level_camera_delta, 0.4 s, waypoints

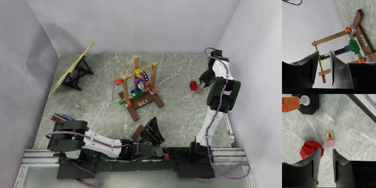R 412 895 610, 19 96 20, 60 4 -80, 26. L 74 786 313, 58 21 79, -36 93 2, 27. Camera 963, 1 86 51, 100 -1 0

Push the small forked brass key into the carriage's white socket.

R500500490495500499501 L501497501500499498501
